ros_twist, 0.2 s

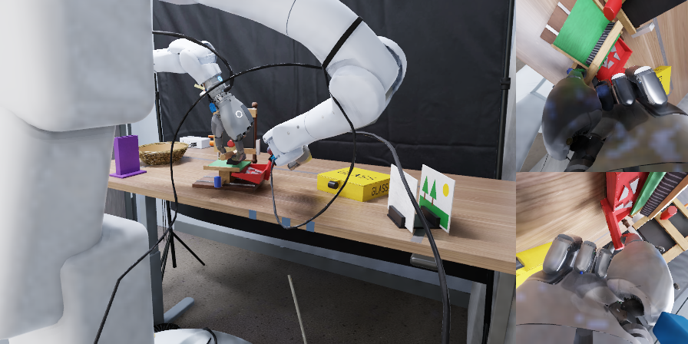R 492 -82 117, 35 81 -47, -86 48 18, 17, tips -44 -153 233, -41 -177 233, -20 -146 137, 1 -147 132, 19 -153 122. L 390 22 117, 32 39 -86, 26 -91 -32, 16, tips -32 157 230, -32 183 232, -8 146 136, 12 148 131, 31 154 121. Camera -554 -615 336, 85 48 -23, 50 -87 1

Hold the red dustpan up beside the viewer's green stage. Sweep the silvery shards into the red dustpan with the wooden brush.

right_twist: {linear: {x: 0.001, y: -0.001, z: 0.001}, angular: {x: 0.01, y: 0.01, z: -0.02}}
right_gripper: {position: 0.000}
right_thumb: {thumb_x: 0.000, thumb_y: 0.000, thumb_z: 0.000}
right_index: {index_x: 0.000, index_y: 0.000, index_z: 0.000}
right_middle: {middle_x: 0.000, middle_y: 0.000, middle_z: 0.000}
right_ring: {ring_x: 0.000, ring_y: 0.000, ring_z: 0.000}
right_little: {little_x: 0.000, little_y: 0.000, little_z: 0.000}
left_twist: {linear: {x: -0.004, y: 0.028, z: -0.003}, angular: {x: 0.00, y: 0.00, z: 0.00}}
left_gripper: {position: 0.000}
left_thumb: {thumb_x: 0.000, thumb_y: 0.000, thumb_z: 0.000}
left_index: {index_x: 0.000, index_y: 0.000, index_z: 0.000}
left_middle: {middle_x: 0.000, middle_y: 0.000, middle_z: 0.000}
left_ring: {ring_x: 0.000, ring_y: 0.000, ring_z: 0.000}
left_little: {little_x: 0.000, little_y: 0.000, little_z: 0.000}
